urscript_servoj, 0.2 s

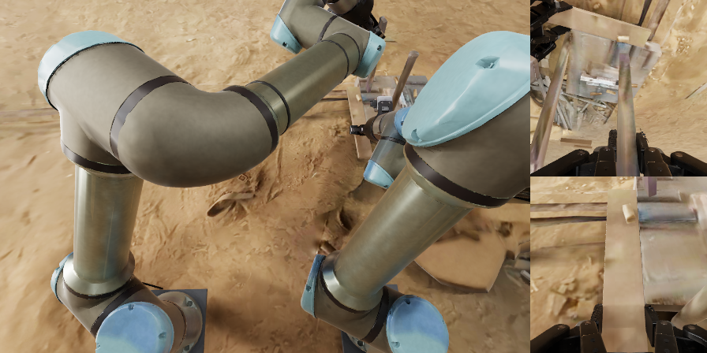R joints 63 -65 133 -186 -77 157, 559 -322 55, 50 -1 -87, -1 -100 1, 45. L joints 50 -52 68 -147 -115 27, 686 -290 324, 20 -69 -69, 96 27 1, 22. Camera 72 23 809, 40 -2 -92, -2 -100 1
servoj([1.0975, -1.1279, 2.3280, -3.2502, -1.3486, 2.7402]) # right
rq_move(123) # right
servoj([0.8806, -0.9005, 1.1868, -2.5710, -2.0050, 0.4636]) # left
rq_move(192) # left

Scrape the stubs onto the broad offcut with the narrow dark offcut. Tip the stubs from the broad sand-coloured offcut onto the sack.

rq_move(241) # right
servoj([0.8735, -0.7910, 1.0389, -2.5543, -2.0423, 0.4656]) # left
rq_move(254) # left
